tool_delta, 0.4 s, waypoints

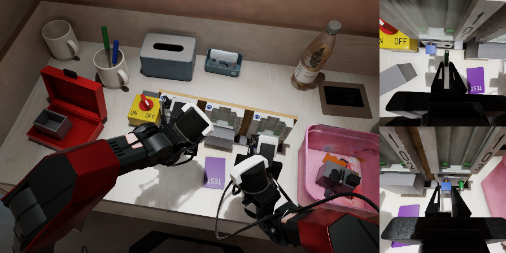R 172 642 309, 18 43 88, 98 1 -21, 22. L -21 640 339, 12 81 57, 98 0 -20, 9. Camera 692, 0 86 51, 100 0 0

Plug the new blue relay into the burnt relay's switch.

R506501511500500500478 L500500500500500500491
